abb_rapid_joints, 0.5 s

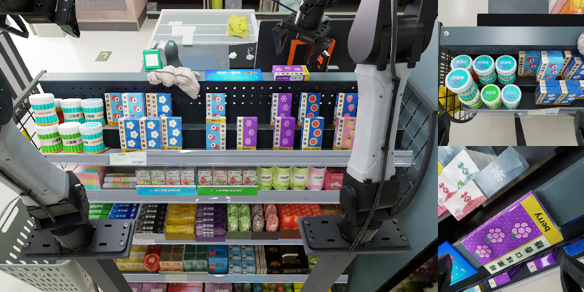R joints 8 115 119 -87 -4 46, 397 -209 204, 11 9 -99, -60 -79 -14, 88. L joints 12 76 98 -83 6 12, 275 323 325, 50 0 -87, -1 -100 -1, 98. Camera -279 4 551, 71 -2 -70, -2 -100 0
T_ROB_R: MoveAbsJ [8.0,115.5,119.0,-86.8,-4.5,45.9], vmax, fine, tool0;
T_ROB_R: g_MoveTo 88.1;
T_ROB_L: MoveAbsJ [12.5,76.0,98.2,-83.0,6.2,11.7], vmax, fine, tool0;
T_ROB_L: g_MoveTo 98.2;

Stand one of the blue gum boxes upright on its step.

T_ROB_R: MoveAbsJ [15.7,113.3,118.5,-85.0,10.8,-21.7], vmax, fine, tool0;
T_ROB_R: g_MoveTo 96.8;
